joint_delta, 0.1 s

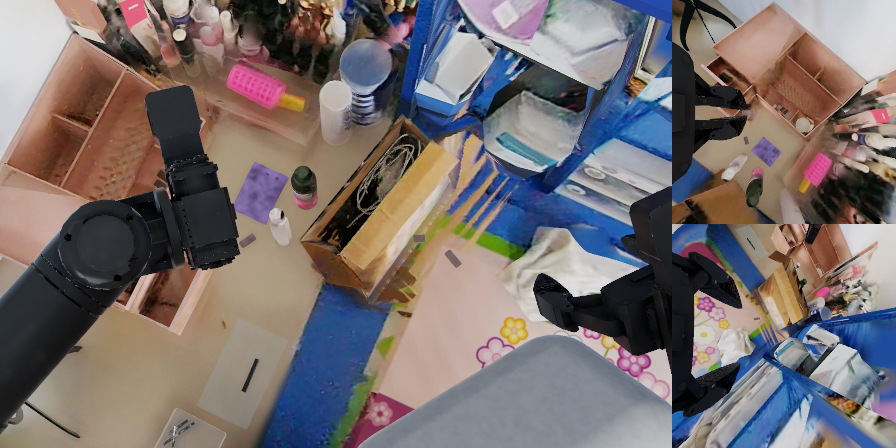R joints 30 -45 -24 -158 -122 63 -76, 260 -222 235, 53 10 -84, 16 -99 -2, 92. L joints -51 45 -64 -106 132 35 90, 432 182 133, 27 17 -95, 2 -99 -17, 9. Camera 160 71 1138, 22 -6 -97, -26 -97 0

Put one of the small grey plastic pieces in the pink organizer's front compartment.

L411483396550556396501491
